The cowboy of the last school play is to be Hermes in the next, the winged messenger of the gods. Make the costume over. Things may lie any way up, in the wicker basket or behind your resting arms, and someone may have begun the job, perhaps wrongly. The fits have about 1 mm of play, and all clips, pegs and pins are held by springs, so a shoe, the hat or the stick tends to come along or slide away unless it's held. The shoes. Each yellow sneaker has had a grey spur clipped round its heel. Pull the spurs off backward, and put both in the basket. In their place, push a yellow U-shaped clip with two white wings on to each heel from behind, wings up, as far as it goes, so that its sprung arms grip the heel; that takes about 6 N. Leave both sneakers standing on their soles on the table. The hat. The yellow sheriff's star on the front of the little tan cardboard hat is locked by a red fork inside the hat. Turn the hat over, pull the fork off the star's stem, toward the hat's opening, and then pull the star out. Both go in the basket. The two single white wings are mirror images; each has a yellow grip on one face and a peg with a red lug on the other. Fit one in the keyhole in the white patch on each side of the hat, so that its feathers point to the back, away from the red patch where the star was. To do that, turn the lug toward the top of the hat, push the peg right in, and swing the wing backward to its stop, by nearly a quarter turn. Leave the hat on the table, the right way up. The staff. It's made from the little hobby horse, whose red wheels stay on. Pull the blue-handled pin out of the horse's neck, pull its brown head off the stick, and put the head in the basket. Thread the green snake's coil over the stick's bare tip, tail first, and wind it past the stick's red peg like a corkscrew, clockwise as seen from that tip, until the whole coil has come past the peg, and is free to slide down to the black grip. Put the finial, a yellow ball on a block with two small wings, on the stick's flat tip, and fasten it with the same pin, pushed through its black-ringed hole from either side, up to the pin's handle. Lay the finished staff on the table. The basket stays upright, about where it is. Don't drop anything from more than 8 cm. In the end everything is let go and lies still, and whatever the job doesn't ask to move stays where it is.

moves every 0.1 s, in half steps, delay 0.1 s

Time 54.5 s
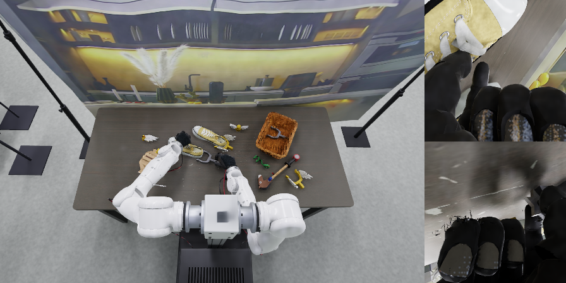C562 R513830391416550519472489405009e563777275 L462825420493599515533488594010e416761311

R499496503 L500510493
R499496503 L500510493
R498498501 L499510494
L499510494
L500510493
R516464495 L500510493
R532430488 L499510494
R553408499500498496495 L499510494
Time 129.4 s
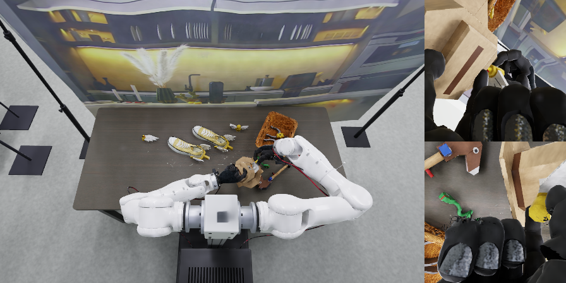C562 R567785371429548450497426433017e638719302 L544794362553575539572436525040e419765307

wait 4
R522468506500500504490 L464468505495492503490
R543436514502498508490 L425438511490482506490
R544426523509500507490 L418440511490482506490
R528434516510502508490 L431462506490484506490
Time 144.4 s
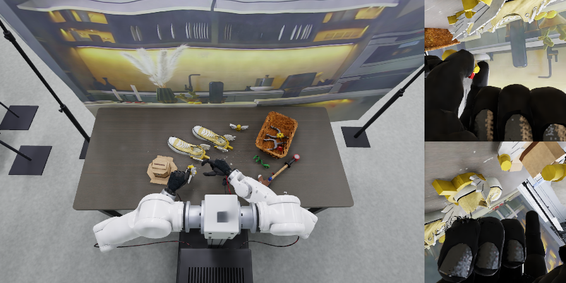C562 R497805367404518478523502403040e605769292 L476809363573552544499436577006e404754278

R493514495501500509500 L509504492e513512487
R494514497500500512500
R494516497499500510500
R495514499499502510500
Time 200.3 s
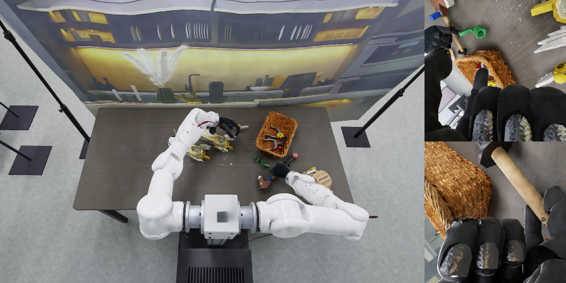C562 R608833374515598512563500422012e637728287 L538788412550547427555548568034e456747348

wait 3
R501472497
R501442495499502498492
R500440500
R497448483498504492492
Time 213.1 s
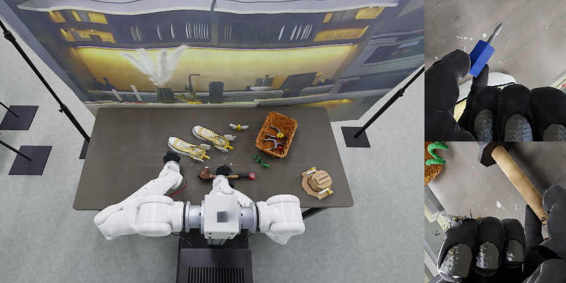C562 R528833367519598499497499400011e583777287 L448821383495600499474500597012e403754290

L450532513496498533491
L468522509498500520491
L482528506498500513491e517518502
L490532503499500510491e521520500
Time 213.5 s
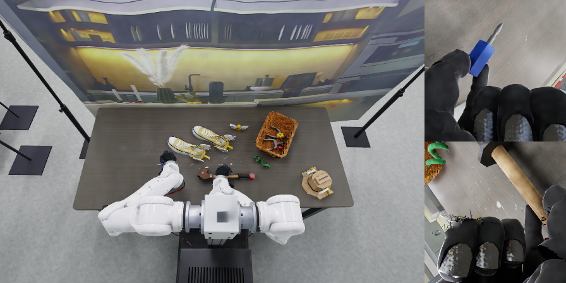C562 R528833367519598499497499400011e583777287 L439826385476597497473496596012e406757293

L493534500499498505491
L494526501500500504491
L497516502
L498514501
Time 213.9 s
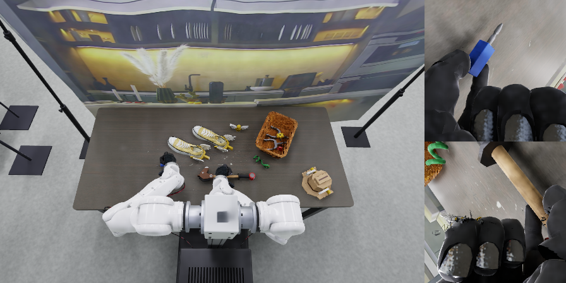C562 R528833367519598499497499400011e583777287 L437831385472596496473496596012e409760293

L501516502
L503518501
L503510501
L503498501498500501521
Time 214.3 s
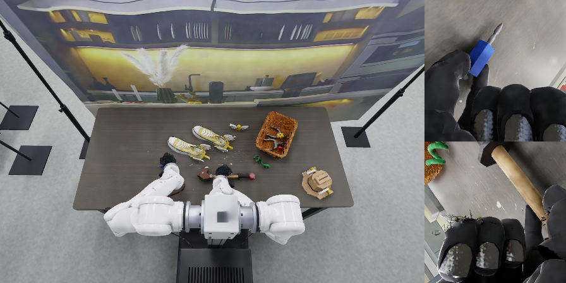C562 R528833367519598499497499400011e583777287 L437834385472596496473496596012e409760294

L503492501500500500521
L504492502500502500515
L501496502
hold
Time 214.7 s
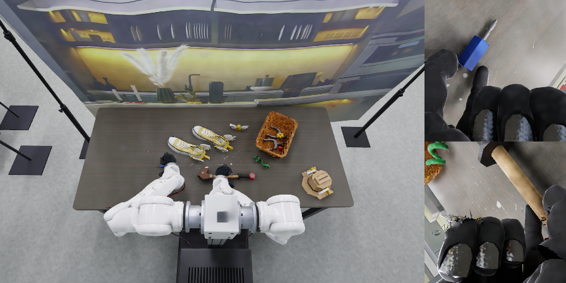C562 R528833367519598499497499400011e583777287 L437833385472596496473496596027e409760294

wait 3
L514462501501500497500
L528426500
L549430497504504484513
L563454489503508470513
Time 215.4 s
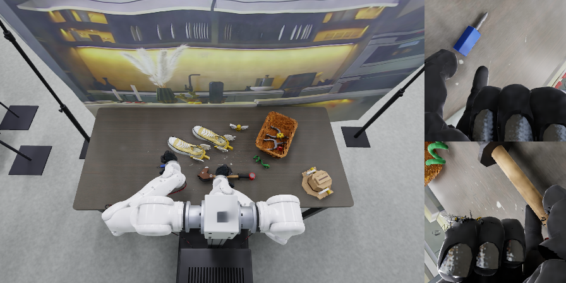C562 R528833367519598499497499400011e583777287 L441825385474597496473497596031e408759294

L545478485502504476507
L543480486502504476500
L558482480502506468500
L540484486504504479500
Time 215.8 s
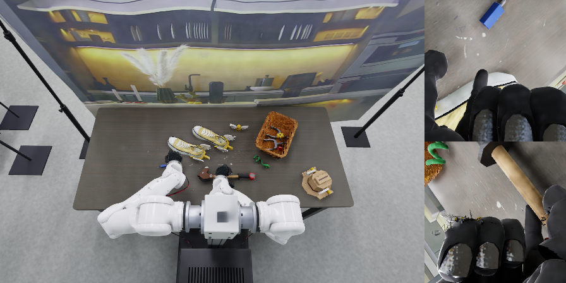C562 R528833367519598499497499400011e583777287 L452819382494600498477501597039e405756291

L539488484501504478500
L556488481502504468500
L539490487503504477500
L539496484500504477500
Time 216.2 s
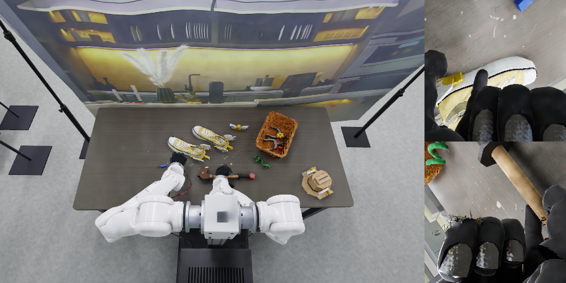C562 R528833367519598499497499400011e583777287 L462817379513599499480503598039e404755287

L555496479501506469500
L539498484501504478500
L541502483501504478500
L558504480502504468500
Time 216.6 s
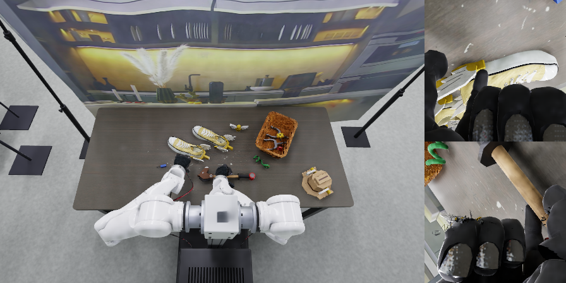C562 R528833367519598499497499400011e583777287 L471816376530595500485505599039e404755284

L541506483500504477500
L537512483500504479500
L553514483502504471500
L541514483498502478500
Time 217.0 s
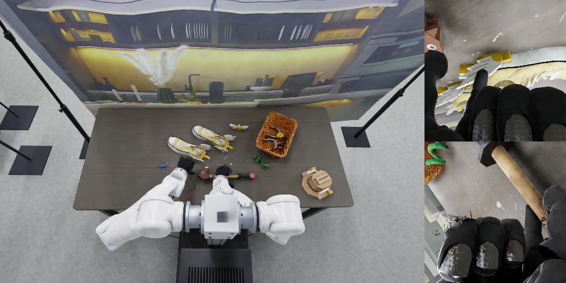C562 R528833367519598499497499400011e583777287 L481816373548588500489506599039e406757280

L535516484500502479500
L542514485502504476500
L540520481498504478500
L522514490500502488500
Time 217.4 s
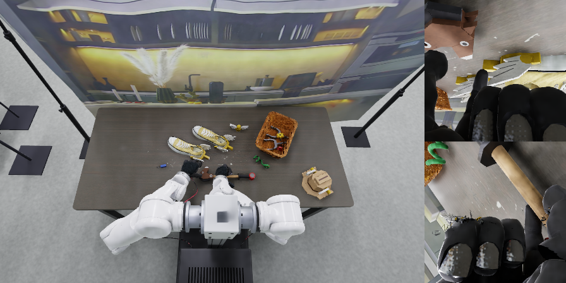C562 R528833367519598499497499400011e583777287 L490819370562579499493507600039e410760277

L520510491499502491500
L523510489500502488500
L523510489500502488500
L517510490499502491500
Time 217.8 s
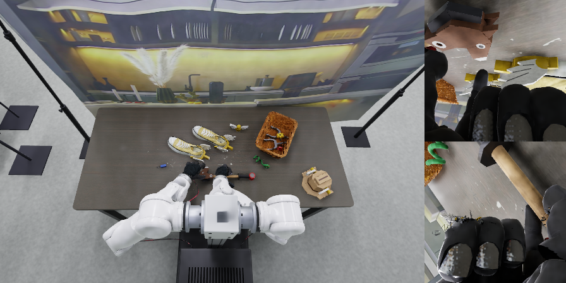C562 R528833367519598499497499400011e583777287 L494820369568573499495506600039e412762275

L517508493499502491500
L516508491498502492500
L516508491499502494500
L515506494500502493500
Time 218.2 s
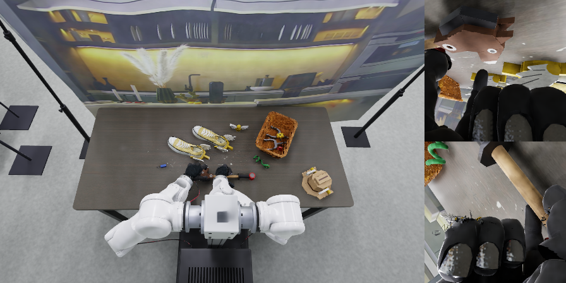C562 R528833367519598499497499400011e583777287 L497821368572569497497507600039e414763275

L512506493499500494500
L504506495
L502504496
L501502497
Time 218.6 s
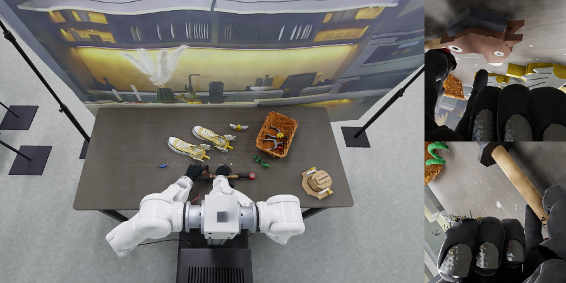C562 R528833367519598499497499400011e583777287 L499822367574567497498507600039e415764274

L502502496
L502502496
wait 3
L513512499
L525522499
L525524499
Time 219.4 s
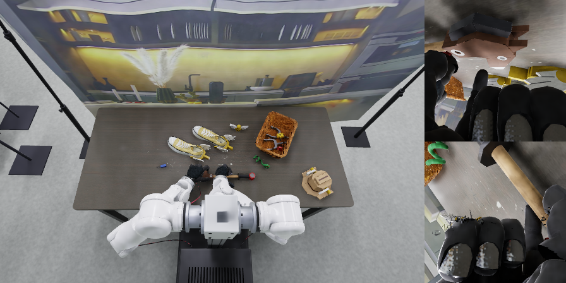C562 R528833367519598499497499400011e583777287 L501824366574567497497507600039e416765274

L519518501
L515514503
L513512502
L511510503
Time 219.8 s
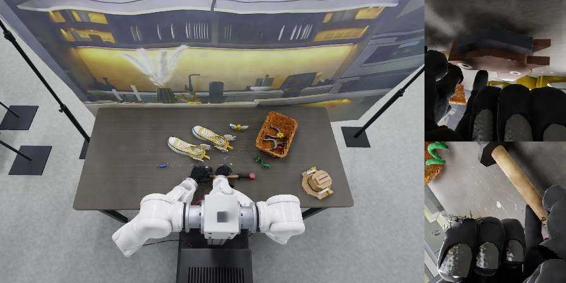C562 R528833367519598499497499400011e583777287 L505827366575567497498508600039e420767275

L510510501
L512508500
L512510500
L506506503
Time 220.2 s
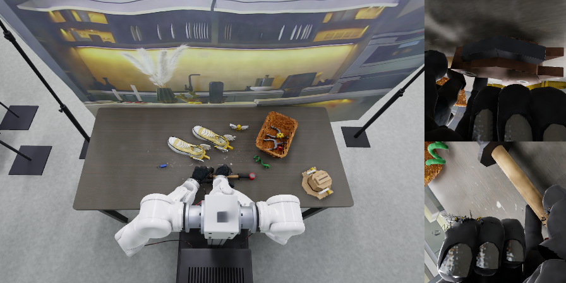C562 R528833367519598499497499400011e583777287 L507829366574567497497508600039e422769276

L501502502500500500490
L499498503502500499490
hold
hold
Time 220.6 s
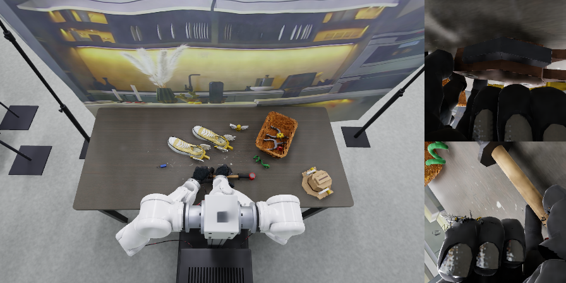C562 R528833367519598499497499400011e583777287 L508829366575566497497507600032e423769276

hold
hold
L500500500500500500469
L500500500500500500469
L498500501500500500477
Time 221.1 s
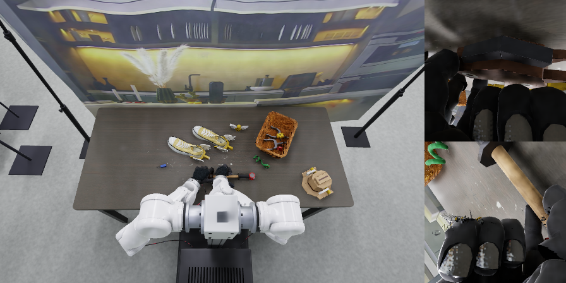C562 R528833367519598499497499400011e583777287 L508829366575566497498507600025e422769276

L498500501500500500478
L500500500500500500478
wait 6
L484500500
L469500499
L463500501
L470498501
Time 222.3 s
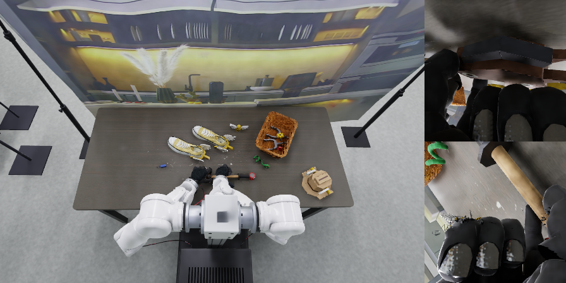C562 R528833367519598498497499400011e583777287 L504830366575566497498507600025e421768275

L477498500
L487498501
L488498500
L487498501
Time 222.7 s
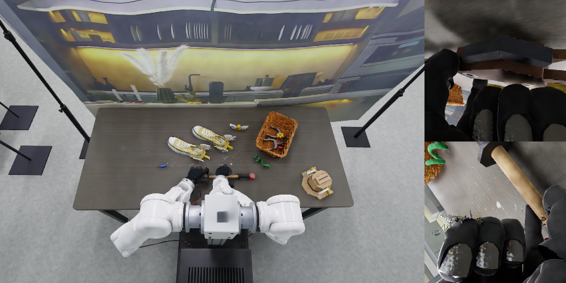C562 R528833367519598498497499400011e583777287 L500830366575566497498507600025e418766275

L484498500
L485498502
L485498502
L491498501
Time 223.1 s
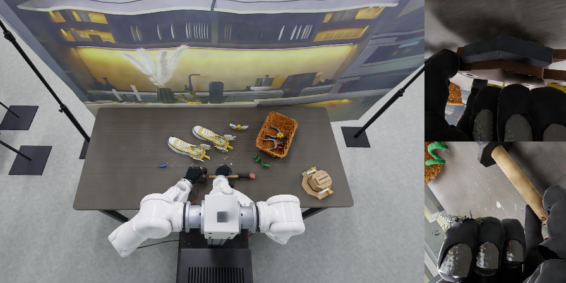C562 R528833367519598498497499400011e583777287 L497830366575566497498507600025e417765274

hold
hold
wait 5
L489472497501496502490
L478444494501492502490
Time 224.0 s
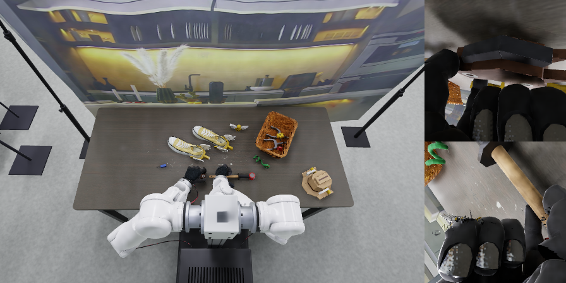C562 R528833367519598498497499400011e583777287 L496829366575567498497507600025e416764274

L484450496500492500490
L483482487503480501490
L475504477504468502490
L476514468503464501490
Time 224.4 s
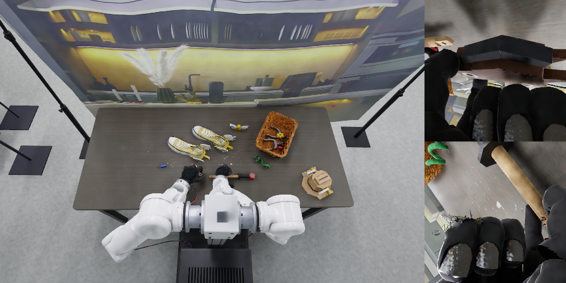C562 R528833367519598499497499400011e583777287 L491822365574567508485505599025e414761269

L477516469503464501490
R500500500501500502524 L484536477501472502490
R500500500501500502524 L490556483500482500490
R511498498500500500515 L494550490498492501490
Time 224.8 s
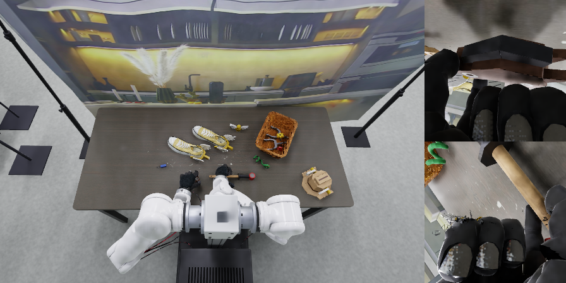C562 R528833368519598499497500400021e584777287 L487826360570567526464502593025e420762260

R521496497 L500536493
R508470498499500503500 L503516501500500500520
R487442498499498503500 L504506500500500500520
R479438500500496504500 L503500498500500500517
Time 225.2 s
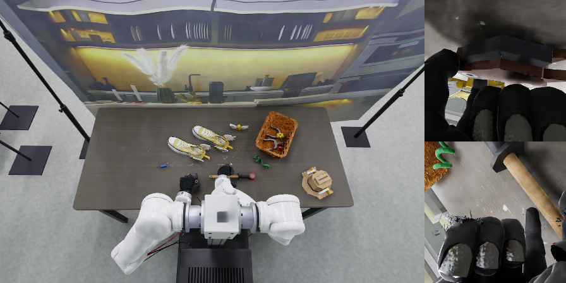C562 R530829367519598498497499400029e586777286 L486832359569568527462502592031e423764259

R458462499498488517512 L503500498
R436484494496482528512
R435494492497480530506 L481482491
R437500491497480530500 L458462483
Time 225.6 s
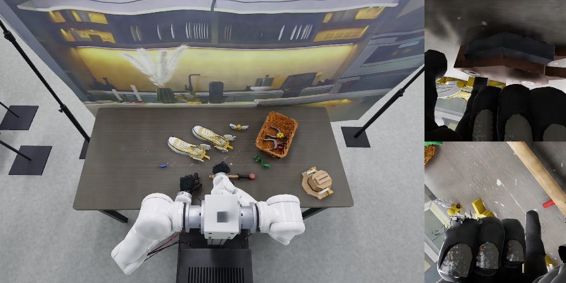C562 R520822366505600497506497400040e586777287 L486831359569567527462503592039e422763259

R464502493497488518500 L463470489
R467500496497488515500 L460474487501502502500
R455500494497484523500 L448472482
R460500496498486520500 L447476485503502501500
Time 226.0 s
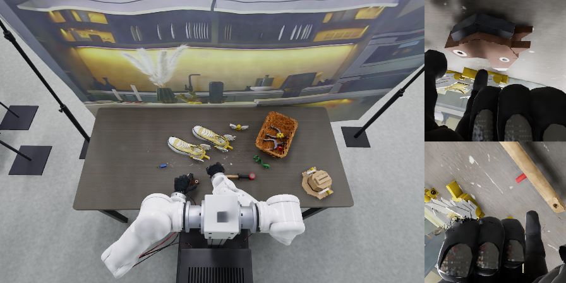C562 R510822365489599495518497402040e588776286 L478825356569568526462502593039e416756256

R465504495496488516500 L451478484503504501500
R464504493496488516500 L449482484503504501500
R466502497497490515500 L452482486
R474500499498492513500 L462488487501502502500
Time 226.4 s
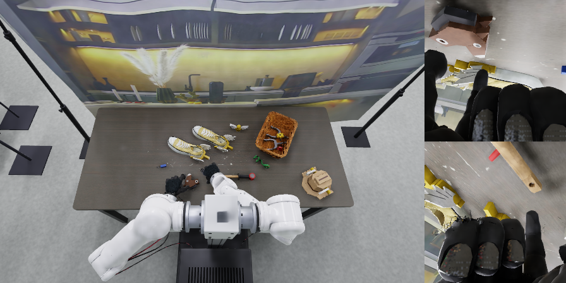C562 R502823363477597490528497404040e588776287 L468821353569567526464500593039e408748254

R477500500498492513500 L483492494
R477500500498492513500 L495498499
R481502499499494510500
R486502499500494507500
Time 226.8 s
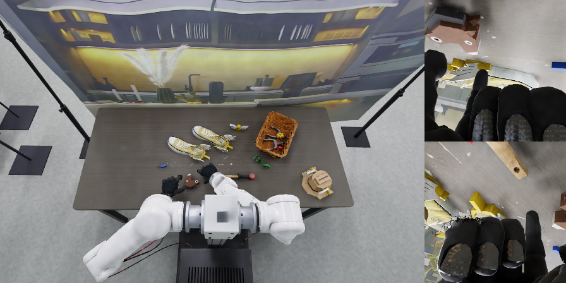C562 R497823363469594487534498406040e588776287 L465820352569567526465500594039e406744254

R486502499499494505500
R486500499499496505500
R486500499500496507500
R486500499500496507500
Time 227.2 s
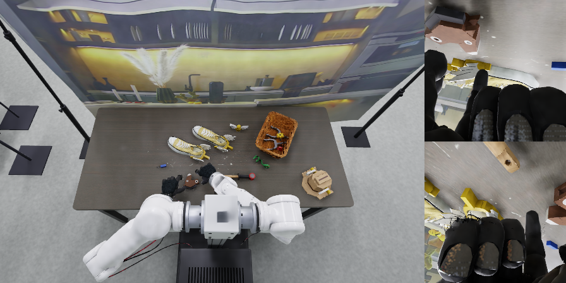C562 R494823362465593485537499407040e588776288 L465820352569567526465499594039e406744254

R494500501
hold
hold
hold
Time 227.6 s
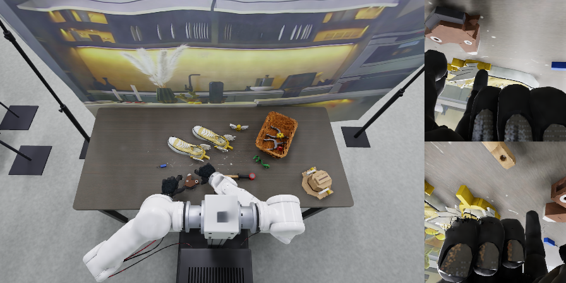C562 R493823362464592485538500408040e588776288 L465820352569567526465500594039e406744254

hold
R490520499498498501500
R484536496
R488532495
R490526494
R489526497
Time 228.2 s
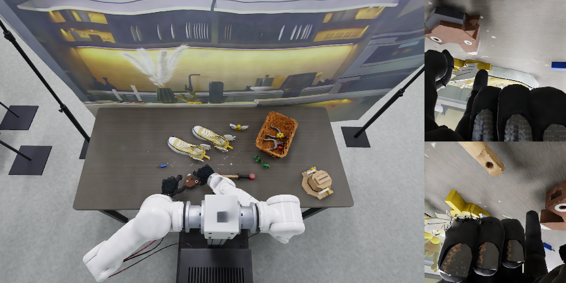C562 R490828362463592484539499408040e586777288 L465820352569567526465500594039e406744254

R490526494
R495514496497500499500
R496510498
R494512497
